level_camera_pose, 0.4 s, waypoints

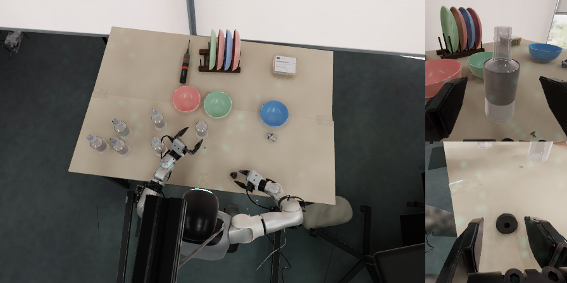R 115 1320 244, -83 39 39, 45 7 89, 44. L -78 1263 415, 67 0 74, 74 -1 -67, 78. Camera 1367, 0 96 29, 100 0 0
R529830311417539539545507589044 L480816354567500574574499433078

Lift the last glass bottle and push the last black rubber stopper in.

R526837313415534539542501591044 L490817364567501575575499433067
